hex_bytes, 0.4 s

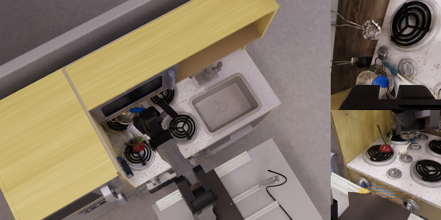R -118 1573 361, -32 71 63, 61 66 -43, 4. Camera 1647, 0 97 25, 100 0 0

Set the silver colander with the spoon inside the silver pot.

80281184E8077FF80CFFF
